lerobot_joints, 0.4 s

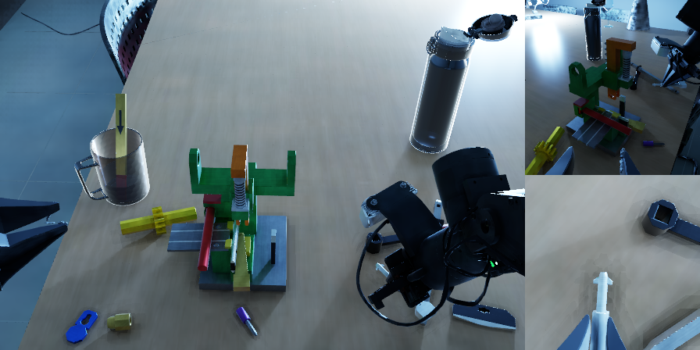R joints 10 96 60 -23 -12 -22, 386 -193 47, 42 29 -86, 58 -81 1, 9. L joints 8 74 35 20 65 21, 327 195 196, 54 -83 -12, -84 -54 -5, 29. Camera -58 -41 600, 75 3 -65, 5 -100 0
{"right_j1.pos": 10.5, "right_j2.pos": 96.1, "right_j3.pos": 59.9, "right_j4.pos": -22.8, "right_j5.pos": -12.0, "right_j6.pos": -21.6, "right_grip.pos": 11, "left_j1.pos": 7.8, "left_j2.pos": 73.7, "left_j3.pos": 35.1, "left_j4.pos": 20.4, "left_j5.pos": 64.8, "left_j6.pos": 21.1, "left_grip.pos": 34}

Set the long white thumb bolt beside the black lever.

{"right_j1.pos": 13.9, "right_j2.pos": 106.8, "right_j3.pos": 72.8, "right_j4.pos": -27.7, "right_j5.pos": -14.2, "right_j6.pos": -25.9, "right_grip.pos": 0, "left_j1.pos": 7.8, "left_j2.pos": 73.7, "left_j3.pos": 35.1, "left_j4.pos": 20.4, "left_j5.pos": 64.8, "left_j6.pos": 21.1, "left_grip.pos": 34}
